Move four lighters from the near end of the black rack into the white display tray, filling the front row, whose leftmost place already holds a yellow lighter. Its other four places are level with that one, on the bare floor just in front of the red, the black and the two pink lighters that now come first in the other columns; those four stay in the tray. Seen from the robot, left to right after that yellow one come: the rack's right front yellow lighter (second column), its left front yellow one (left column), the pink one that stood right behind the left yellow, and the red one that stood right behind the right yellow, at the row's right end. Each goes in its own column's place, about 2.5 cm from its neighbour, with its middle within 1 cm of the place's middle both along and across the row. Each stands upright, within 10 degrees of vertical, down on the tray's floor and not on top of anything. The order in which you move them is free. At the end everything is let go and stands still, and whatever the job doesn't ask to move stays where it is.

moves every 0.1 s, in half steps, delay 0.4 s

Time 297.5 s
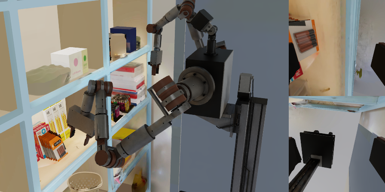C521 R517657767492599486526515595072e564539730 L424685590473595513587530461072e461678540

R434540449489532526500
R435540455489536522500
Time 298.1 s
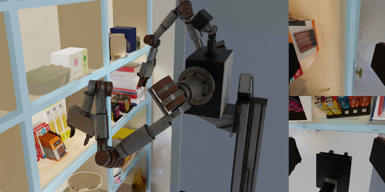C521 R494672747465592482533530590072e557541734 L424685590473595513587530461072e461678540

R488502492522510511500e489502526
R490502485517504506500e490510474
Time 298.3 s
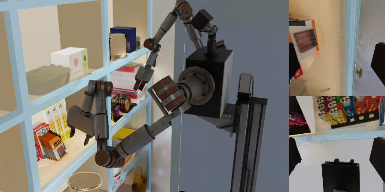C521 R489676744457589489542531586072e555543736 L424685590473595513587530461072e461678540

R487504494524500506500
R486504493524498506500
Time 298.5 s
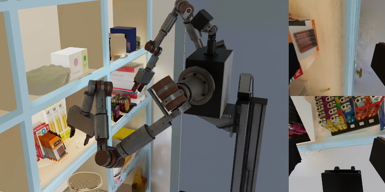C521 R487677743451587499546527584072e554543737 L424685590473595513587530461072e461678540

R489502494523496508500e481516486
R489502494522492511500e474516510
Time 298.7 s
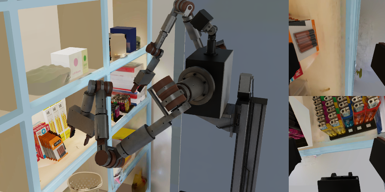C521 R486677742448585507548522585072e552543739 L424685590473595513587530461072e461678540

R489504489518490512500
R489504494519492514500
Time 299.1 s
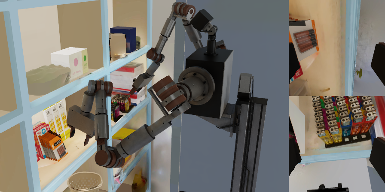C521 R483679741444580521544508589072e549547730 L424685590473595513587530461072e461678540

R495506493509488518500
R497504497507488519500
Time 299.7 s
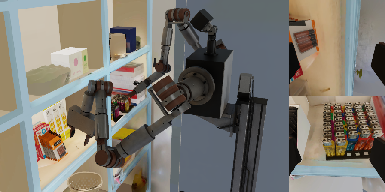C521 R481680739427563526533498594072e538558732 L424685590473595513587530461072e461678540

R500498504e508472460
R500496504e509470458
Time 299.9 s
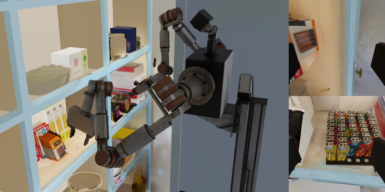C521 R480679738422558525528495596072e530566748 L424685590473595513587530461072e461678540

R498494505e505484479
Re506484476
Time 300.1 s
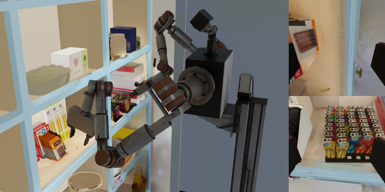C521 R481681739423559525529498596072e525577767 L424685590473595513587530461072e461678540

Re505480470
Re505480468
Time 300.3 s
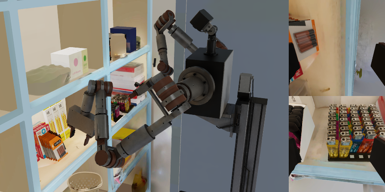C521 R481681738423559524529499596072e525575765 L424685590473595513587530461072e461678540

Re505480468
R497504499500500500460
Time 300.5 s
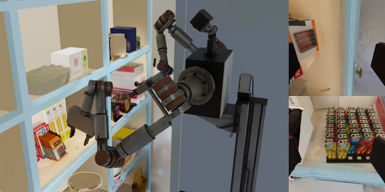C521 R480680739423559524529499596072e525575765 L424685590473595513587530461072e461678540

R496508500500500500460
R489520500500500500478
R484528498499500503494e490512474
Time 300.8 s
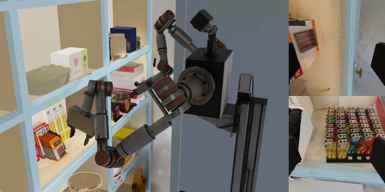C521 R480681739423559524529499596072e525575766 L424685590473595513587530461072e461678540

R484530498e488514470
R484528498
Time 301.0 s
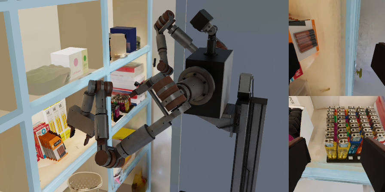C521 R480681738423559524529499596044e525576766 L424685590473595513587530461072e461678540

R488522498
R495516498
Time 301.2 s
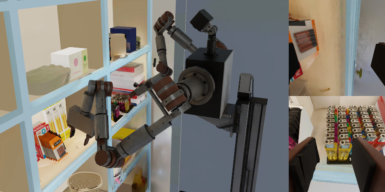C521 R479683739423559524529499596033e524577765 L424685590473595513587530461072e461678540

R497506499
hold
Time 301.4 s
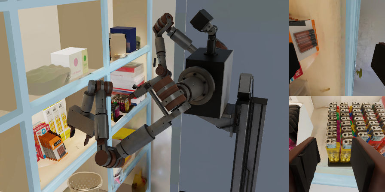C521 R477686738422558524529500596032e523579762 L424685590473595513587530461072e461678540

hold
hold
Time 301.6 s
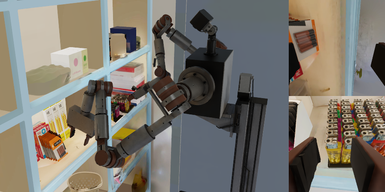C521 R476688738422558524529500596031e522581761 L424685590473595513587530461072e461678540

R490508502500496500500
R481514506
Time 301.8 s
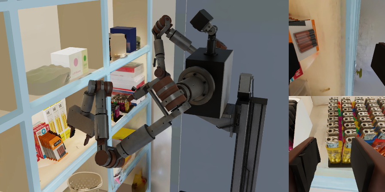C521 R476689738422558524529500596031e522582761 L424685590473595513587530461072e461678540

R481510507
R485502506
R491500504
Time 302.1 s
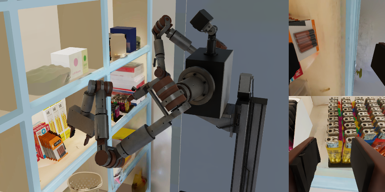C521 R475689738422558523529500596031e522582761 L424685590473595513587530461072e461678540

R496500501
R498500501501500502484
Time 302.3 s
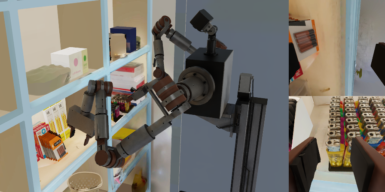C521 R473690738422558523527499596031e522582762 L424685590473595513587530461072e461678540

R498500501501500502484
R500500500500500500493
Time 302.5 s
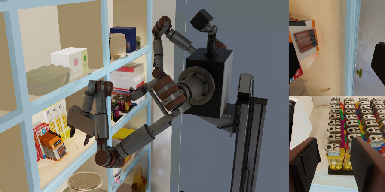C521 R472690739422558523528499596031e522583763 L424685590473595513587530461072e461678540

R500500500500500500494
R500500500500500500494
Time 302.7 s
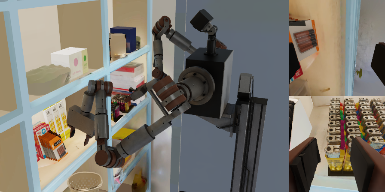C521 R471690739422558523527499596027e522583763 L424685590473595513587530461072e461678540

R500500500500500500504
hold
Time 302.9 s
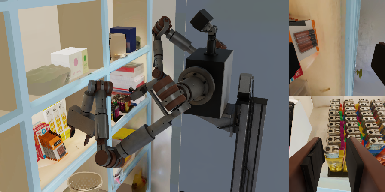C521 R471690739421557523527499596022e522583763 L424685590473595513587530461072e461678540

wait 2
R500492500
R500482500
R500468500
R498458501
R500452489
R502450478500502500500
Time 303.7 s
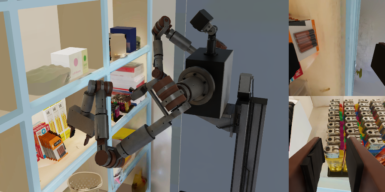C521 R471690739422558523528499596022e522582763 L424685590473595513587530461072e461678540

R498464451500504500500
R493474428e503480426
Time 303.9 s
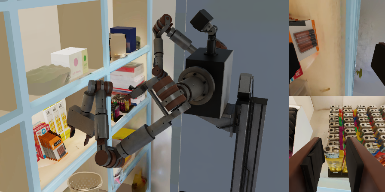C521 R471686739422558523528499596022e523579763 L424685590473595513587530461072e461678540

R484488416498504501500e498492419
R476492417
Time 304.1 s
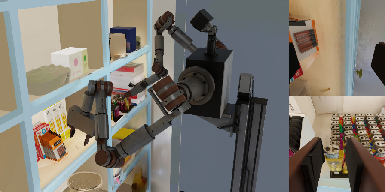C521 R472681738422558524528499596022e525575763 L424685590473595513587530461072e461678540

R474500418500504500500
R468504418
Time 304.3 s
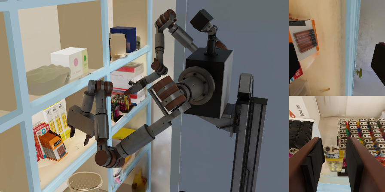C521 R471678732422558525530499595022e526572758 L424685590473595513587530461072e461678540

R470512426500504500500
R472518436
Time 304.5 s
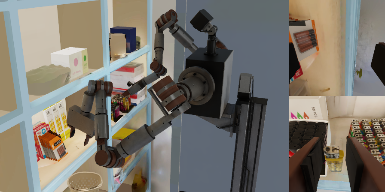C521 R469676723422558525531500595022e526572750 L424685590473595513587530461072e461678540

R482532464500502500500
R489542489500504500500
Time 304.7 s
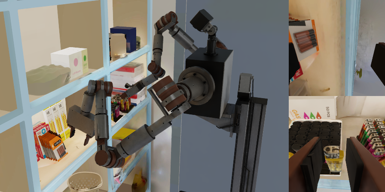C521 R466676714423558526532500595022e525574743 L424685590473595513587530461072e461678540

R496534500e480546510
R498522501e482538520
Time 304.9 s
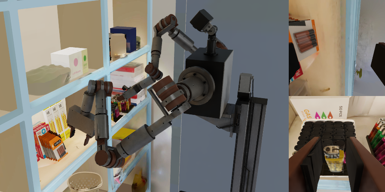C521 R463678707423558527534500594022e524577737 L424685590473595513587530461072e461678540

R500512500
hold
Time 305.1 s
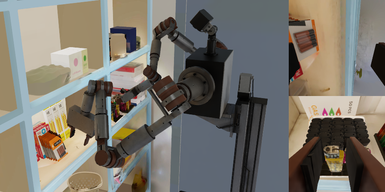C521 R461681703423558528534500594022e523581734 L424685590473595513587530461072e461678540

hold
hold
